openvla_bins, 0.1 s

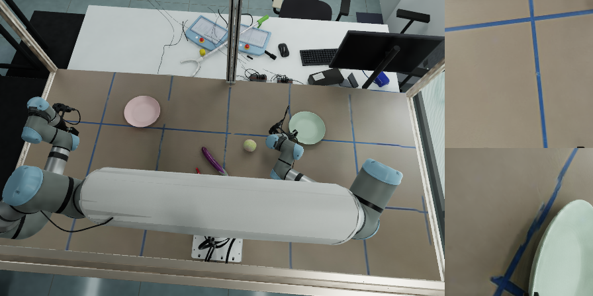R 439 -68 1773, 57 -11 81, 58 -65 -50, 6. L -820 -63 1536, -4 40 91, 98 18 -4, 88. Camera 1645, 1 -37 -93

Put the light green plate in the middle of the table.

128 125 122 128 128 128 1 128 128 128 128 128 128 255
